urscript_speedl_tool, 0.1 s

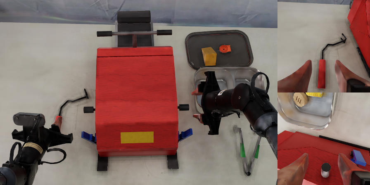R 164 852 380, -36 87 33, 3 36 -93, 54. L -254 905 350, 12 57 81, 99 -7 -10, 41. Camera 985, 0 90 44, 100 0 0

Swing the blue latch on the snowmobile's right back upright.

speedl(in_tool([0.024, 0.001, -0.009, 0.00, 0.00, 0.00]), a=5) # right
rq_move(114) # right
speedl(in_tool([0.000, 0.000, 0.000, 0.00, 0.00, 0.00]), a=5) # left
rq_move(147) # left
